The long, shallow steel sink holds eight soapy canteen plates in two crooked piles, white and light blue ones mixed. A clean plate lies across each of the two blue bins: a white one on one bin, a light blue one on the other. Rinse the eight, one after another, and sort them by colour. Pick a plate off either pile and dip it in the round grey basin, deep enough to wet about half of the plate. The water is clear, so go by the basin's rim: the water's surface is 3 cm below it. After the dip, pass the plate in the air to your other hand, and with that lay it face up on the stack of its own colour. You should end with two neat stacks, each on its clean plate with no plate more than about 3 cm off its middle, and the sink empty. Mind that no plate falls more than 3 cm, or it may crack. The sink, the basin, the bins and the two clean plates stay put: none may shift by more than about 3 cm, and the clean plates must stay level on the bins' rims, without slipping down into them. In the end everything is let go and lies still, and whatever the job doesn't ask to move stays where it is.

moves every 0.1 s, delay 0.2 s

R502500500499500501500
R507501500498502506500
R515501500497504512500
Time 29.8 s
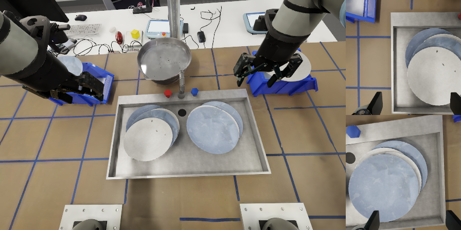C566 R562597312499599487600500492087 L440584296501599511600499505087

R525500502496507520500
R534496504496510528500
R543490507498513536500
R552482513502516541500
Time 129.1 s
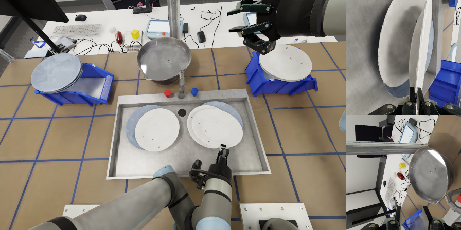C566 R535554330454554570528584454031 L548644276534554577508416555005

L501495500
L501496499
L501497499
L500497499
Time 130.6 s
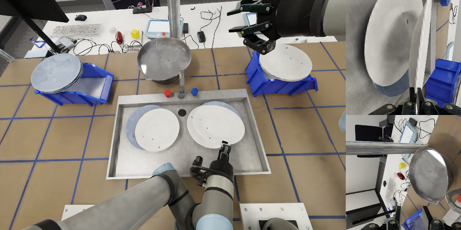C566 R535554330454554570528584454031 L549639281535554577509417555005

L496436594495510501495
L483419603496511499495
L467403607497512498495
L470419585498510498495
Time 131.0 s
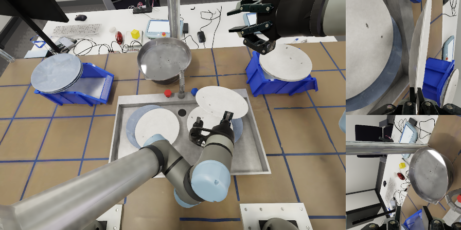C566 R535554330454554570528584454031 L550623306541558570515420558005

L454400589499511497495
L463424563499508498495
L449406566500509497495
L436392564502510496495
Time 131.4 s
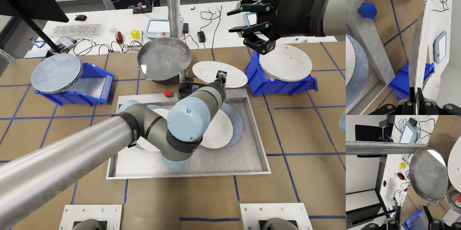C566 R535554330454554570528584454031 L542602328548558565518420558005

L446411550502508496495
L438401546503509495495
L437403537504508495495
L439407530504508496495
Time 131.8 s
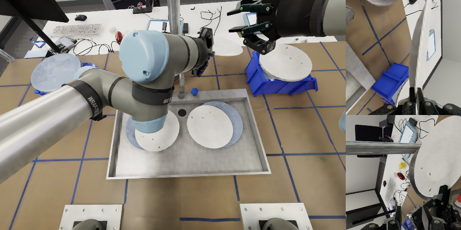C566 R535554330454554570528584454031 L529580342555556562520419555005

L449423521504506496495
L464447513503504498495
L478468507502502498495
L489484503
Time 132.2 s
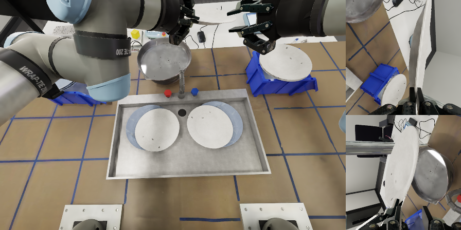C566 R535554330454554570528584454031 L515559349560552561520417551005

L495492501
L498496500
L499498500
hold
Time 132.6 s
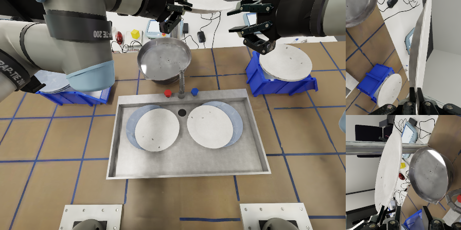C566 R535554330454554570528584454031 L512555349561551561520416550005

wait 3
L493523514497500502495
L472579544490500507495
L441652575481500512495
L445642568482500511495
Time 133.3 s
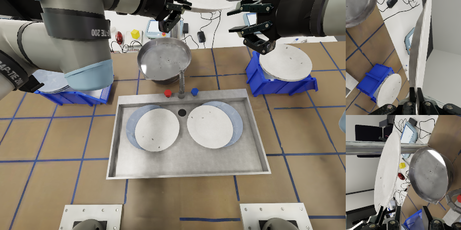C566 R535554330454554570528584454031 L511557351561552560520417551005

L455613551485500508495
L438644552481501508495
L452611537485501506495
L435645539481501506495
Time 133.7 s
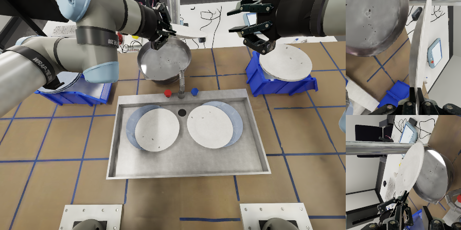C566 R535554330454554570528584454031 L499589367556565552527427563005

L449612527485501504495
L451606521486501504495
L466573512491501502495
L478548507494501501495
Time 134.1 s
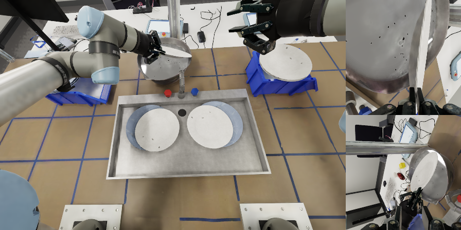C566 R535554330454554570528584454031 L485619375553574542531438572005

L488528503497500501495
L494515501
L498508500
L499505500
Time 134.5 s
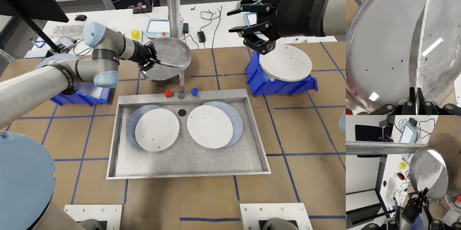C566 R535554330454554570528584454031 L480630377552576538532441574005

L499504500
L500502500
hold
hold
